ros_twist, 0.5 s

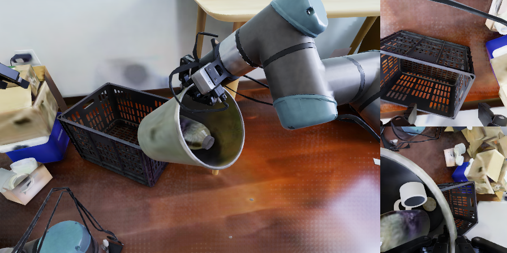R 315 116 566, 26 67 -69, 26 65 72, 5. L 284 636 525, 52 -13 -84, -2 99 -17, 88. Camera -109 -14 850, 72 18 -67, 25 -97 0

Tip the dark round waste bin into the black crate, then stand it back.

right_twist: {linear: {x: 0.006, y: 0.023, z: 0.019}, angular: {x: 0.10, y: -0.04, z: -0.02}}
right_gripper: {position: 0.000}
left_twist: {linear: {x: 0.000, y: 0.000, z: 0.000}, angular: {x: 0.00, y: 0.00, z: 0.00}}
left_gripper: {position: 0.088}
